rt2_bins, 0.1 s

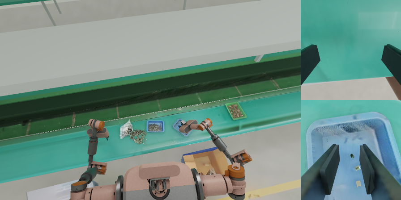R 528 -269 32, 47 32 -82, 57 -82 0, 24. L 446 409 87, -2 0 -100, -1 -100 0, 78. Camera -81 31 1386, 56 -3 -83, -9 -100 -2

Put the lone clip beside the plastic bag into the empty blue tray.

0 120 126 138 127 128 128 41 128 128 128 128 128 128 0
